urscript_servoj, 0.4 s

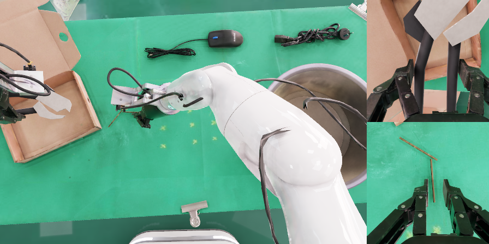R joints -84 97 85 26 -76 -46 29, 438 110 26, 8 44 -89, 99 -13 2, 22. L joints -120 51 90 -55 95 86 -22, 430 372 177, 2 4 -100, -99 -12 -2, 64. Camera 252 -20 953, 16 0 -99, -2 -100 0
servoj([-1.4680, 1.6870, 1.4797, 0.4464, -1.3300, -0.8107, 0.5044]) # right
rq_move(199) # right
servoj([-2.0980, 0.8983, 1.5695, -0.9524, 1.6520, 1.4924, -0.3841]) # left
rq_move(90) # left

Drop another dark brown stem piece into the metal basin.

servoj([-1.5005, 1.7628, 1.5159, 0.2881, -1.2985, -0.8234, 0.3911]) # right
rq_move(196) # left
